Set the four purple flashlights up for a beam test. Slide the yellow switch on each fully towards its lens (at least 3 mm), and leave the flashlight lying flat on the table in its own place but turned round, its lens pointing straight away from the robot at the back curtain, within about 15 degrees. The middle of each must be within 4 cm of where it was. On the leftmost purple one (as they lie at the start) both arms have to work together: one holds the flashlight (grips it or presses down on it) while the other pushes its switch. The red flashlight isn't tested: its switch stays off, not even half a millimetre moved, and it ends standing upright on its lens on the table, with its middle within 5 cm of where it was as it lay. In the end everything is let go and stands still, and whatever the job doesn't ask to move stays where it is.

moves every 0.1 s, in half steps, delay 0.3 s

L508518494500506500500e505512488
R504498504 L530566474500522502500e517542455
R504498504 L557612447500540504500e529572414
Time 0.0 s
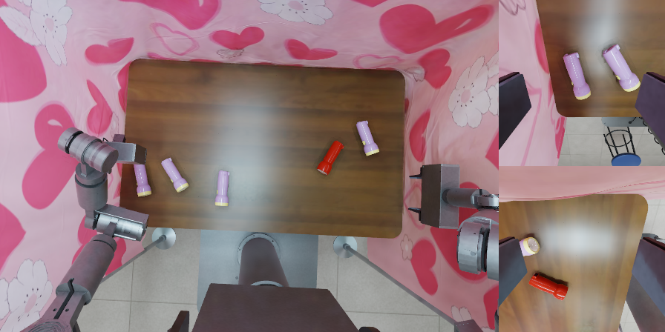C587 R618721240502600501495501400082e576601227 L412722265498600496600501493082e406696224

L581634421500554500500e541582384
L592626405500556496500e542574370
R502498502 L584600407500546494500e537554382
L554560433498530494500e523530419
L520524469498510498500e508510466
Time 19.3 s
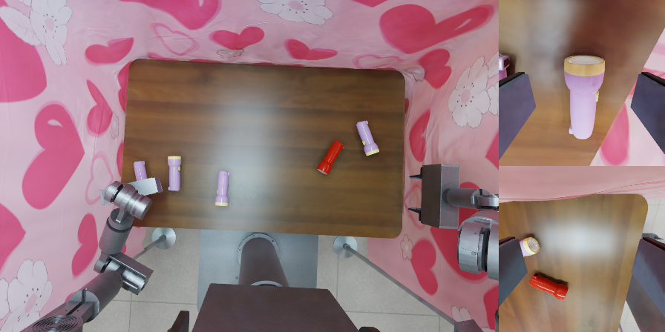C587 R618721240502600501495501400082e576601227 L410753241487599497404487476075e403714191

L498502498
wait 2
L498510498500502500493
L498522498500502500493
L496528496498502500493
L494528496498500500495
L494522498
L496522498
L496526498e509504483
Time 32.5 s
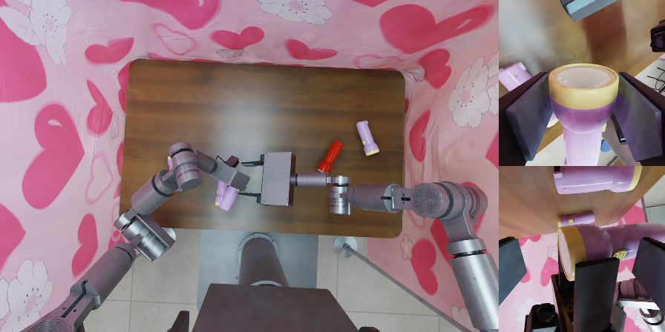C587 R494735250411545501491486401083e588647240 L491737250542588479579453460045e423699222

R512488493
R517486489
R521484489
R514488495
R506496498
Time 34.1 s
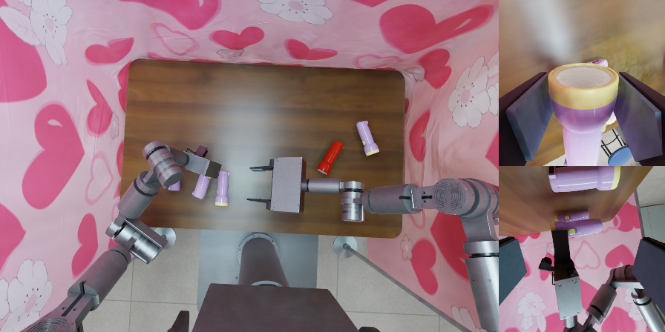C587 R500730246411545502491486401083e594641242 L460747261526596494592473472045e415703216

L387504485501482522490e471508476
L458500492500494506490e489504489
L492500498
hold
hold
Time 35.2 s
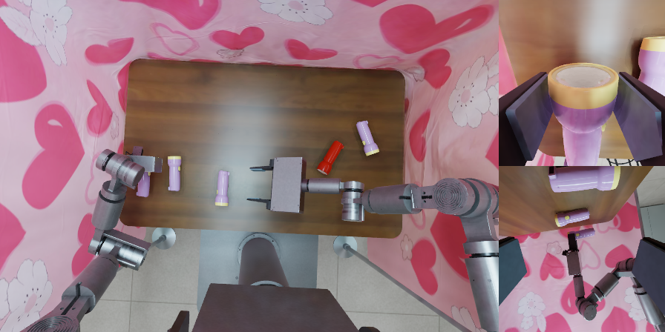C587 R500730246411545502491486401083e594641242 L413753261497600501600503496045e402708206

L500526498
L500528498
L498524500
L500518500
L500514500
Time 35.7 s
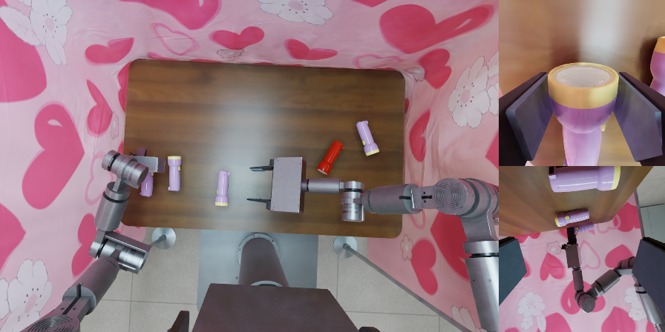C587 R500730246411545502491486401083e594641242 L413760261498600501600502496045e402709203

L500510500
L500508498
L500504500500500500520
L500502500500500500520
L500500500500500500512
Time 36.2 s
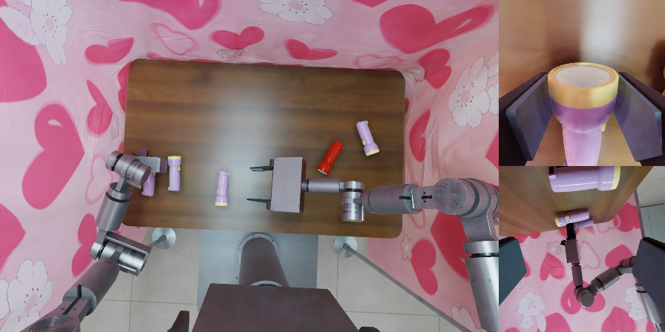C587 R500730246411545502491486401083e594641242 L414764261498600501600502496045e402709202

hold
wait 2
L500488500
L500476500
L502472500
L502478502
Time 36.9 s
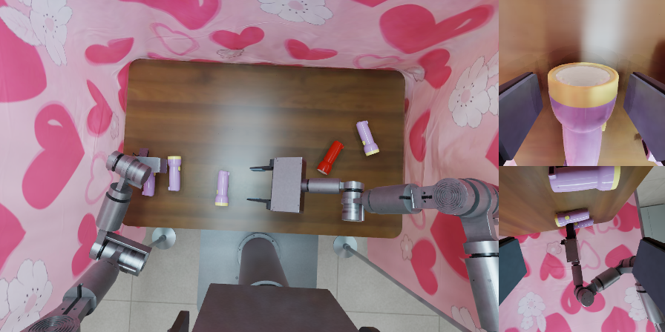C587 R500730246411545502491486401083e594641242 L414764261497600500600503496064e402709202

L502478502
L502474500
L502470500
L500476502
L500488502
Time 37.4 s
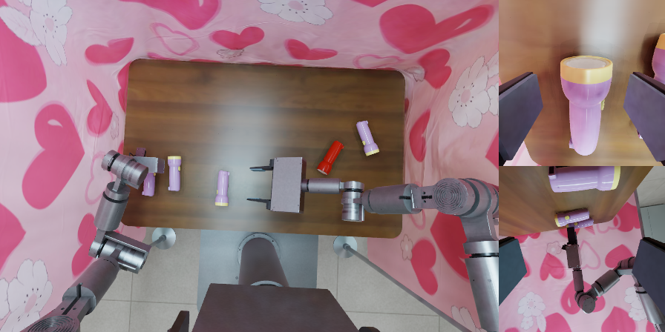C587 R500730246411545502491486401083e594641242 L413758261497600500600503496064e402709204

hold
hold
hold
R500500500502500498500e498496500
R500496496504496498500e498492500
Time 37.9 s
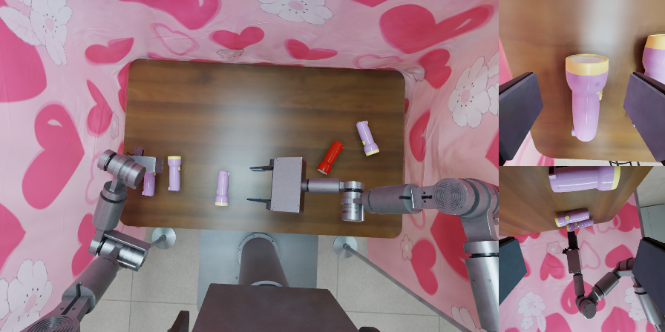C587 R500730246411545502491486401083e594641242 L413754261497600500600503495064e402708205

R500492492506490498500e500488500
R503490488510484497500e500486500
R505488486514480497500e500480500
R509488483516476495500e500478500
R513488479518472493500e502474500
R517490479520468493500e502470500
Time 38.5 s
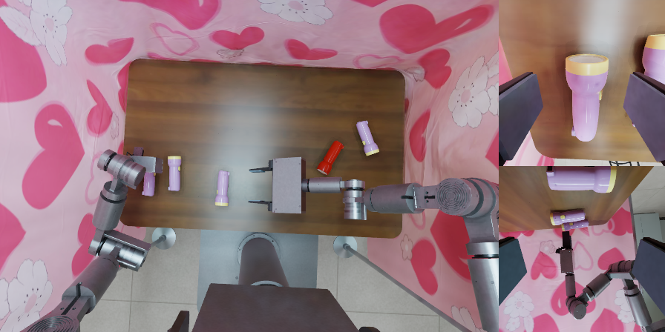C587 R501728244412547497500493400083e594638242 L413754261497600500600503495064e402708205

R525492477523466491500e500468498
R531494478527464490500e502464498
R539498478527462488500e502462496
R547502481527460486500e502460496
R555504487529460484500e502458494
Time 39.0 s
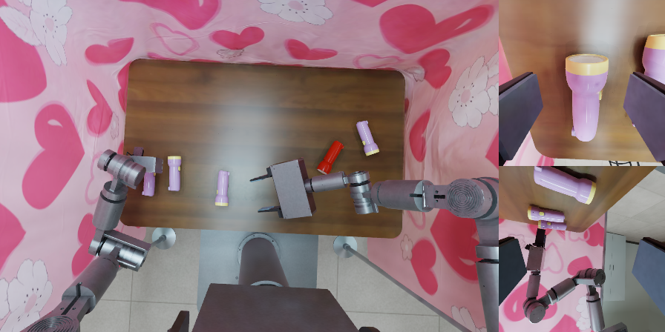C587 R506725238418555481529511405083e594631241 L413754261497600500600503495064e402708205

R562506494531460482500e502456492
R568508498531460480500e502456492
R574508504529460480500e501458490
R580508511529460480500e501458488
R583506519529460478500e503460488
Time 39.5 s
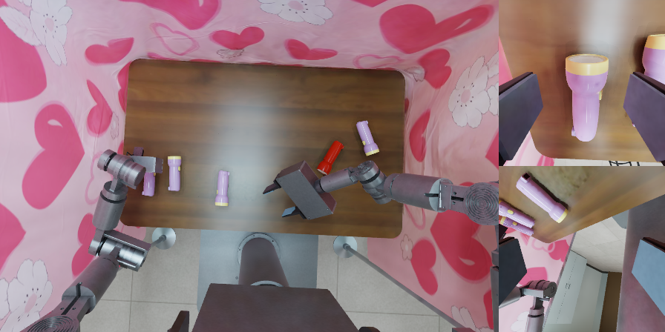C587 R520727233438572470565527429083e595620240 L413754261497600500600503495064e402708205

R585504525529462478500e503460488
R584500533529464478500e501462486
R584496537527466478500e501462486
R580494539525468479500e501466486
R574490540523470479500e501468486
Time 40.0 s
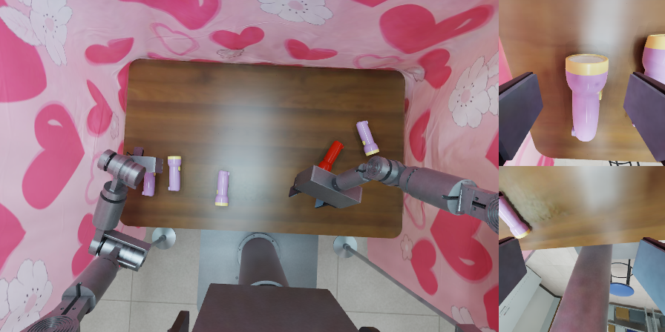C587 R542729237465590474591525466083e595609237 L413754261497600500600503495064e402708205

R568488540521474481500e501472486
R562486540519476483500e503474488
R556484535517480485500e503478488
R544486531515484487500e501480490
R535488524511486489500e500486492
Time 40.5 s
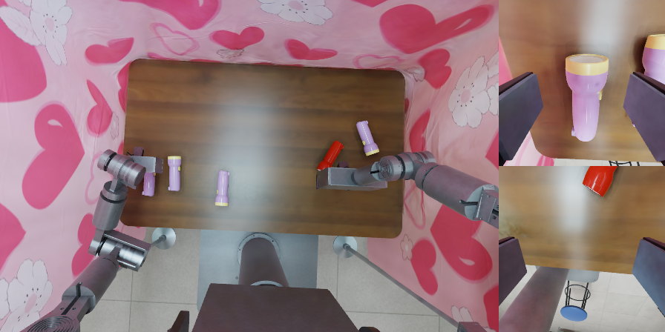C587 R562727247489599489599511498083e596601233 L413754261497600500600503495064e402708205

R525490520508490492500e500490494
R513494513504496496500e500494496
R506498504e500498498
hold
hold
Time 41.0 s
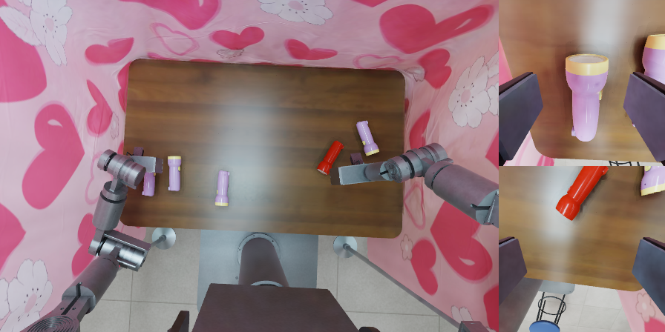C587 R572724253500600499599501512083e596597231 L413754261497600500600503495064e402708205

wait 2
R504502504502498500500e500500500
R519510521508494494500e498506502
R540520542515490489500e492514506
R554526561521484485500e487520509
R567528578525478479500e485528511
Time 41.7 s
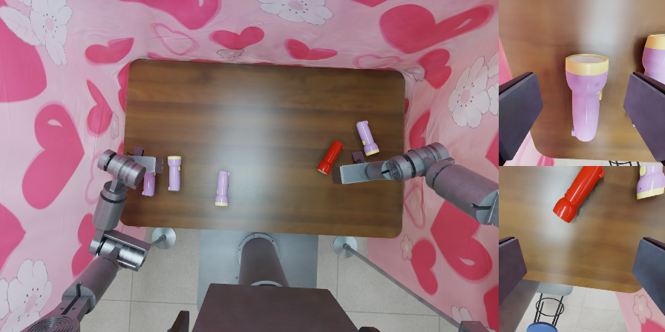C587 R574724255501600501599499513083e596597231 L413754261497600500600503495064e402708205

R573528592529472478500e481534513
R570524600531464478500e479538513
R562520604531456476500e477544513
R548516603529448476500e475548513
R528512596525440475500e475550511
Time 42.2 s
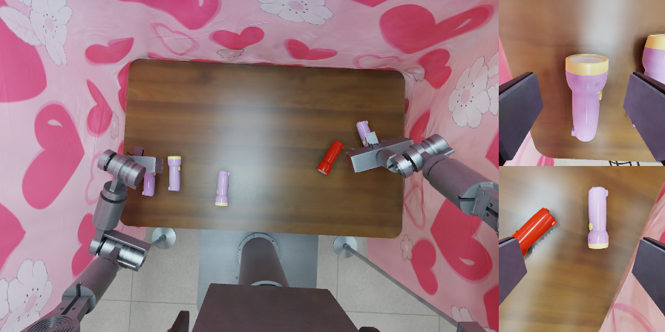C587 R590731276514595526593478530083e592604234 L413754261497600500600503495064e402708205

R509514583521432477500e475552509
R490520562513428479500e474554506
R476528537503424480500e474554504
R465536512495422482500e476554503
R465544486487424481500e476552499
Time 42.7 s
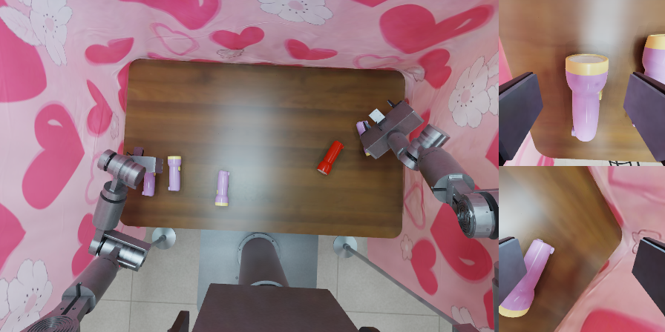C587 R599734302509582556557449565083e586616236 L413754261497600500600503495064e402708205

R472550464479426479500e478552497
R485552445473430478500e480548497
R498550434471438478500e480546495
R512542429469444476500e482542493
R522534427467450476500e484536493
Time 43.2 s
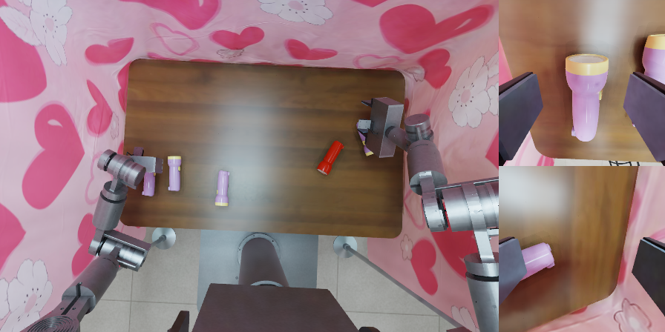C587 R591745300485588544491454588083e580630236 L413754261497600500600503495064e402708205

R530524434469458476500e486532493
R533516444473466478500e488528493
R533508458479474481500e490522493
R526504469485482485500e494516496
R513502483490490491500e496508498
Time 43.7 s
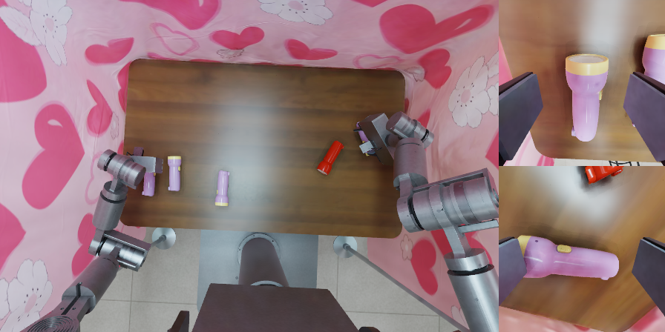C587 R596754281492599510443487581083e576640235 L413754261497600500600503495064e402708205

R504500494e500504500
hold
hold
hold
hold
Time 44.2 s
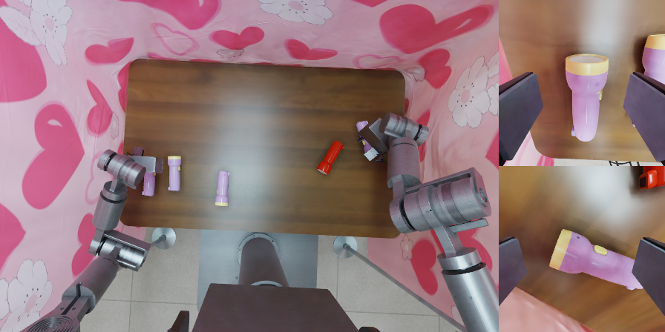C587 R600755276500600500434500575083e575643234 L413754261497600500600503495064e402708205

R496508500
R494516500500498502500
R496524500
R500528500
R500524498
R500522498e514506505
R500526500e518508505
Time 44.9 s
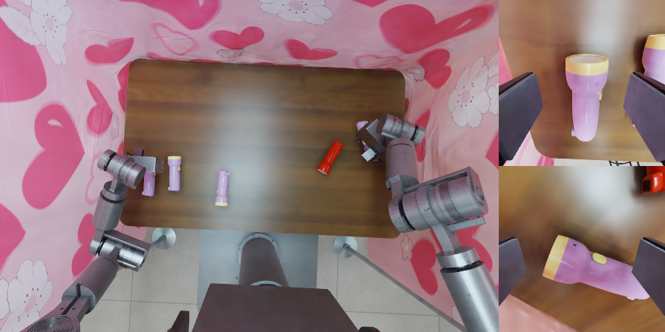C587 R599758276500600500433500574083e576645234 L413754261497600500600503495064e402708205

R498522500
R506516504
R511514511
R510508507500500498495
R504502500500500498495
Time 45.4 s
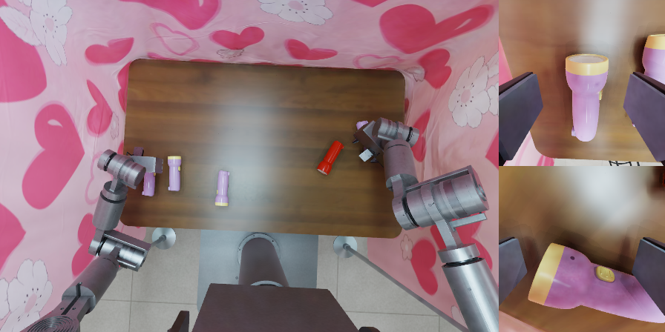C587 R599764276500600500433500574083e579649235 L413754261497600500600503495064e402708205

R500500500500500500491
R500500500500500500491
R500500500500500500491
R500500500500500500491
R500500500500500500491
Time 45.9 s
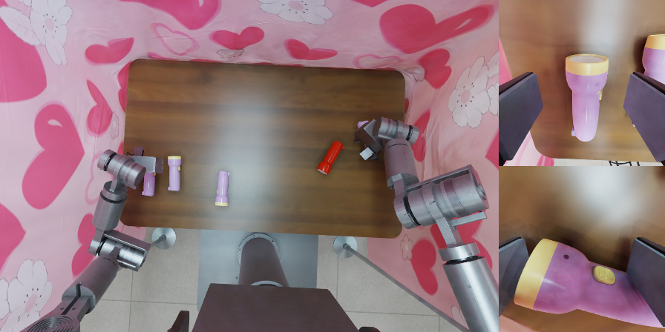C587 R601765277500600500433500574072e580651235 L413754261497600500600503495064e402708205

R500500500500500500491
R500500500500500500491
R500500500500500500491
R500500500500500500491
R500500500500500500495
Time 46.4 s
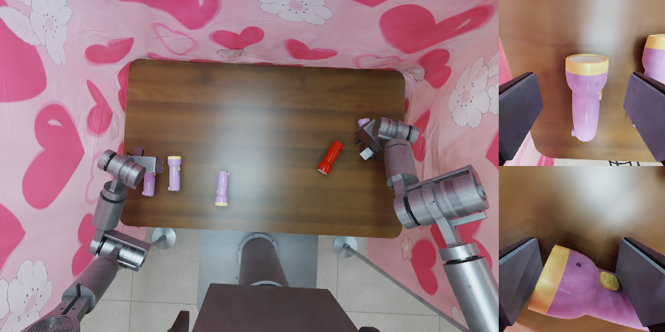C587 R601765277500600500433500574056e580651235 L413754261497600500600503495064e402708205

R500500500500500500495
R500488500500500500495
R500476500500500500505
R500482500
R502488508500484500500e512482507
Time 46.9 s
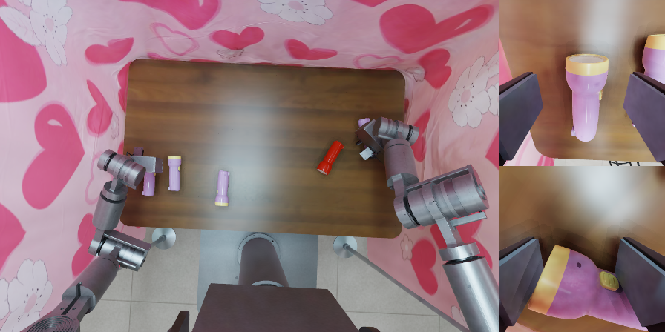C587 R601765277500600500433501574056e581651235 L413754261497600500600503495064e402708205

R503488512500466500500e517484509
R505484516502464502500
R505486514500464500500
R505486514500464500500
R507486516500464500500
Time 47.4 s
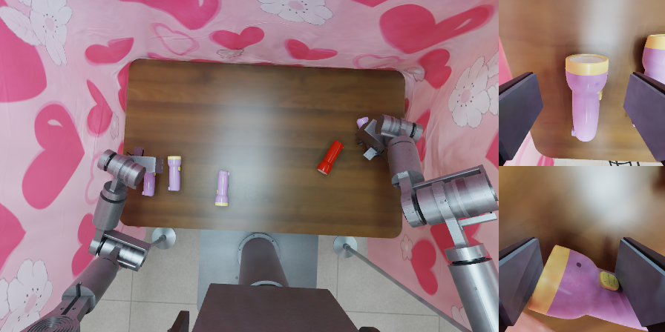C587 R601761278500600499422501562056e582647236 L413754261497600500600503495064e402708205

R507486516500464500500
R505486516500462500500
R504492508500440500500
R502498502500418500500
R500500500500412500500
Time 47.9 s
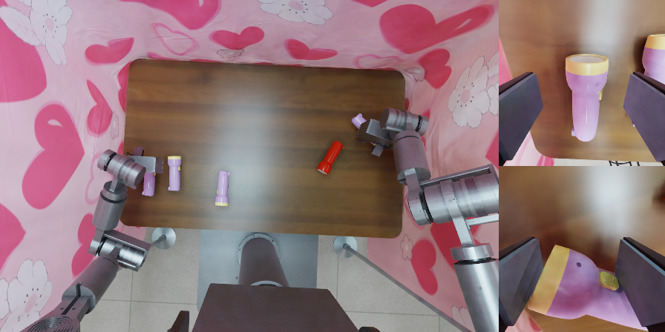C587 R603758282501600499405501531056e584646237 L413754261497600500600503495064e402708205

R500500500500414500500
R500500500500414502500
R500500500500412502500e512490505
R500500500500412500500
R498500500500412500500
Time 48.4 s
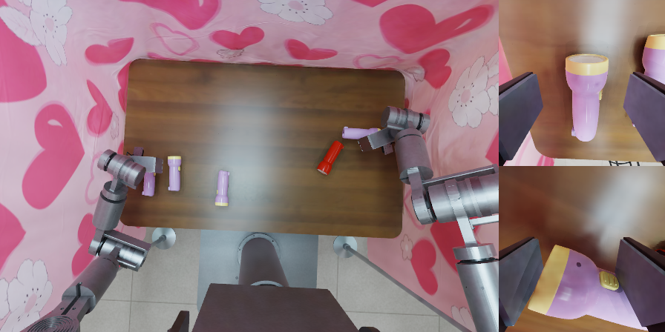C587 R603757283500600500411500455056e585645238 L413754261497600500600503495064e402708205

R500500500500412500500
R500500500500414500500
R500500500500452500500
R500500500500490500500
hold
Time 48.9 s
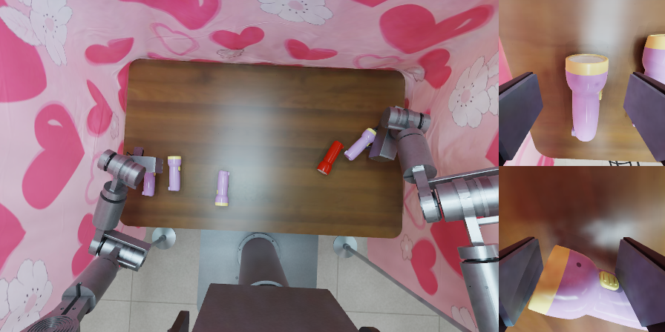C587 R603757283500600500476500403056e587644238 L413754261497600500600503495064e402708205

hold
R502506506500484500500
R505514512500468500500
R507516514500464500500
R505518514500464500500
R505516514500462500500
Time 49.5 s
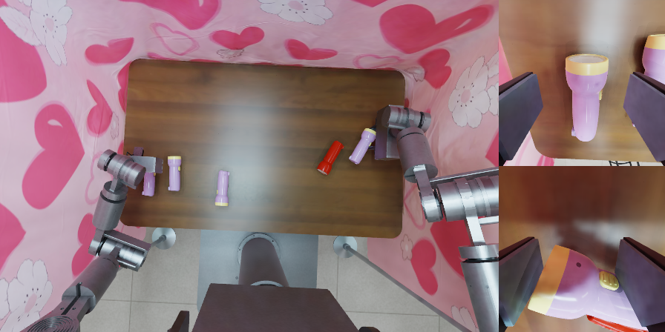C587 R603757284500600500497500400056e588645238 L413754261497600500600503495064e402708205

R507516514500462500500
R507518514500464500500
R507518512500464500500
R504516506500480500500
R502516502
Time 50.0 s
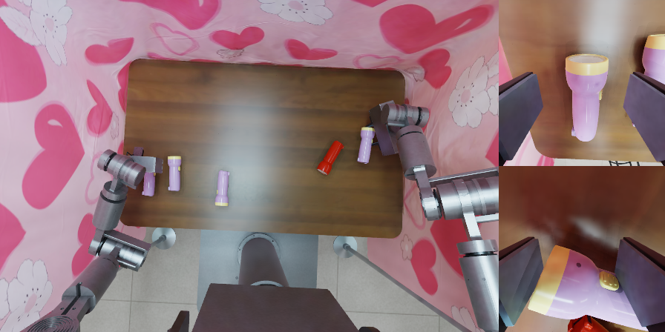C587 R605761288500600500532500405055e593653238 L413754261497600500600503495064e402708205

R502512500
R502510498
R500506498500500500520
R500502500500500500520
R500500500500500500510
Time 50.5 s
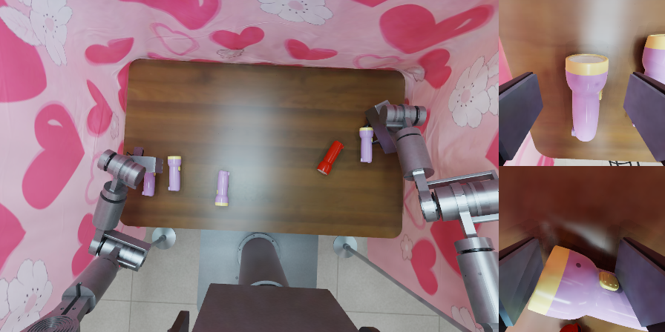C587 R605765290500600500543500410055e597661236 L413754261497600500600503495064e402708205

hold
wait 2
R500488500
R500476500
R500470502
R500472502
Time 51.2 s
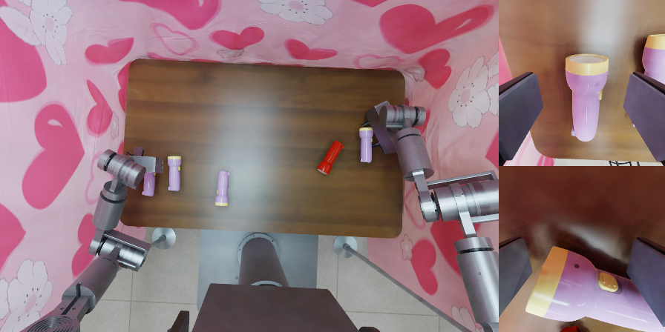C587 R606766289500600500543500410074e597661236 L413754261497600500600503495064e402708205

R498472502
R498470500
R500470502
R500472502e488480501
R500484500
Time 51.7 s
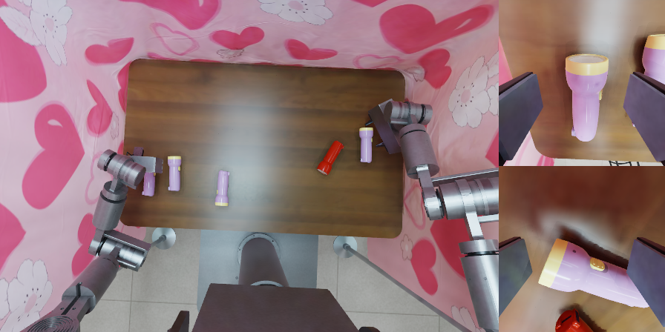C587 R606759289501600500543499410074e594652238 L413754261497600500600503495064e402708205

R502494502
hold
hold
hold
hold
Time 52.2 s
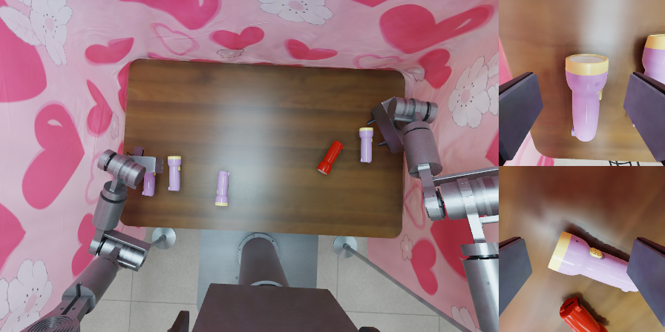C587 R606754289500600500543500410074e592648239 L413754261497600500600503495064e403708205

L514504497500508502500e506502498
L549512483496530502500e520508495
L592516463494556500500e539512490
L627518445494576500500e555516483
L650514433494588498500e567516482
L659506423494592496500e571512480
L653494421498590494500e571508478
L635486426502580492500e564506476
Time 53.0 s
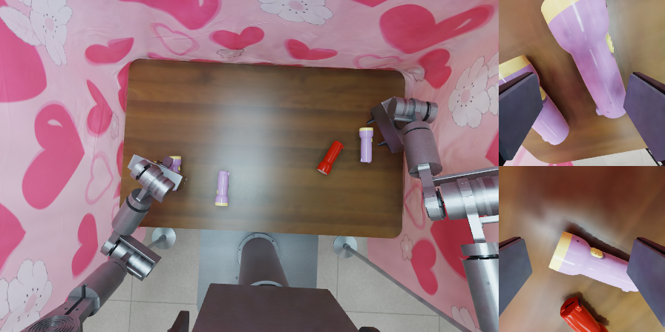C587 R606754289500600500543500410074e592648239 L435757252496600498587503451064e411710203

L604484440502562492500e551502481
L560488464502538496500e531500488
L523496485500514498500e512500497
L504500496
hold
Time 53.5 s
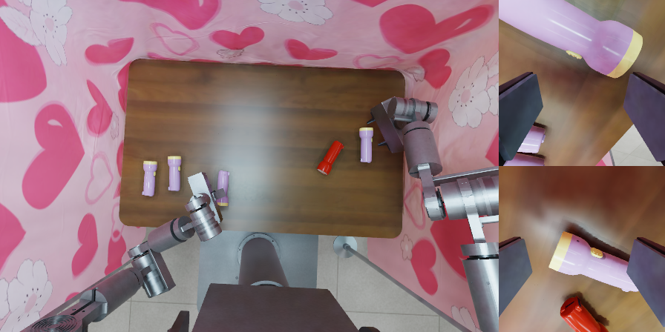C587 R606754289500600500543500410074e592648239 L469755235500600500534500406064e427712198

hold
hold
L500510502500496500519
L500522502500492500519
L498526500500494502507
L498528500
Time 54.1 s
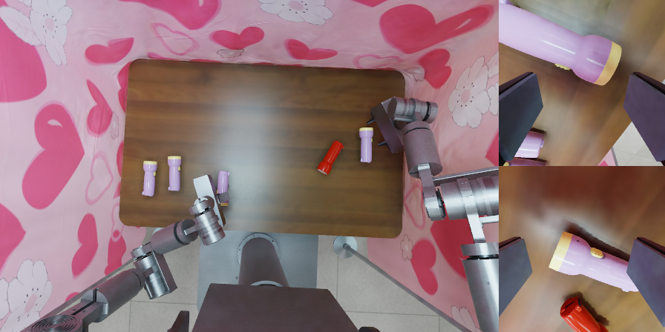C587 R606754289500600500543500410074e592648239 L471755234501600500531500405069e428712198

L498522498
L498522498
L500526500
L498522500
L506516502
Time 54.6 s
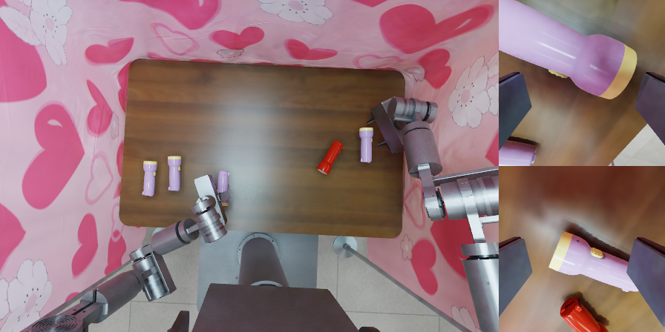C587 R606754289500600500543500410074e592648239 L471761234501600500534500406082e427713196

L514512505
L510506503500500500495
L504502500500500500495
L500500500500500500491
L500500500500500500491
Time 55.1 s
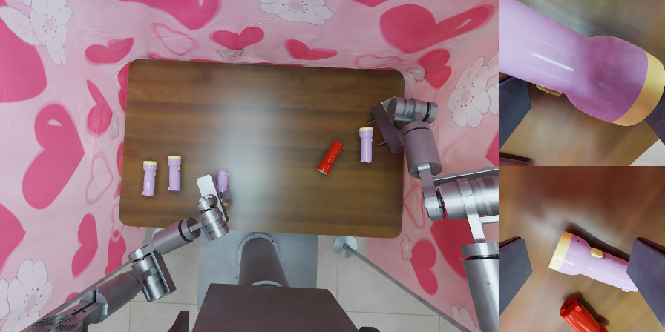C587 R606754289500600500543500410074e592648239 L471766234500600500534500406081e426713195

L500500500500500500491
L500500500500500500491
L500500500500500500491
L500500500500500500491
L500500500500500500491
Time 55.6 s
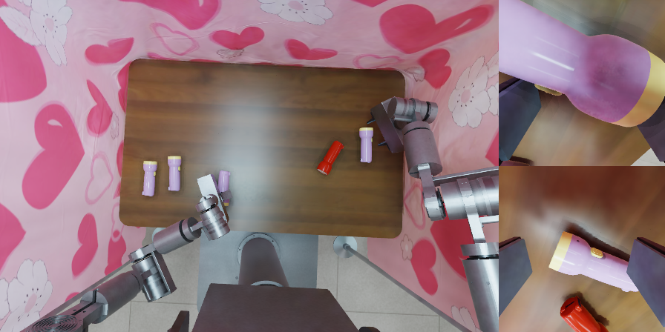C587 R606754289500600500543500410074e592648239 L472766234500600500534500406064e427713195

L500500500500500500491
L500500500500500500495
L500500500500500500495
L500488500500500500495
L500476500500500500505
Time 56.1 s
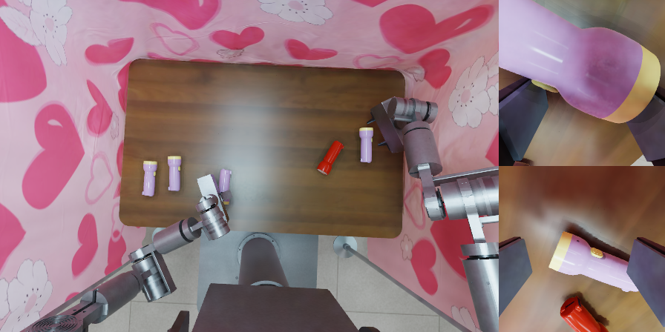C587 R606754289500600500543500410074e592648239 L472766234500600500534500406055e427713195

L500482502
L503488510500516498500
L507488516500532498500
L507486520502538500500
L507486520502538502500
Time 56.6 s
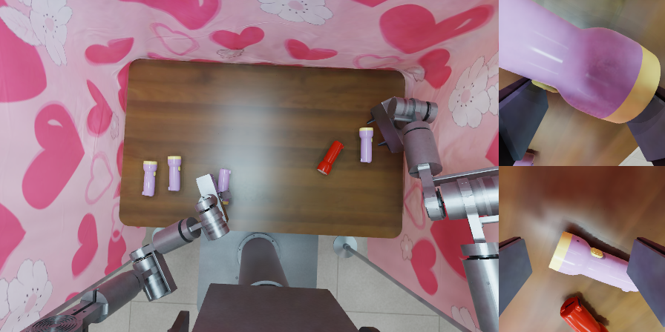C587 R606754289500600500543500410074e592648239 L472763235500600500532500405055e427713197

L507484522500536500500
L505484522500536500500
L505486522500538500500e507488522
L507486520500538500500e509488519
L505492510500566500500
